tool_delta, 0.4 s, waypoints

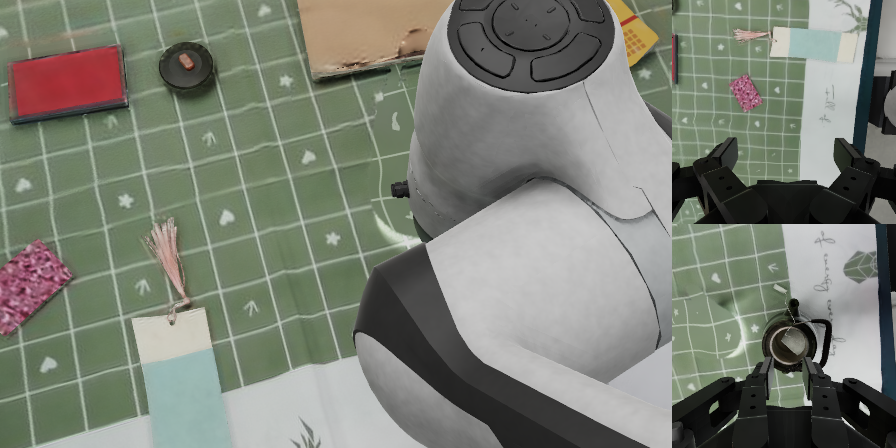R 92 625 209, 3 100 1, 12 1 -99, 27. L -289 471 137, 2 100 1, 31 0 -95, 85. Camera 783, 0 93 36, 100 0 0

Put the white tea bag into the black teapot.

R499502470499496499558
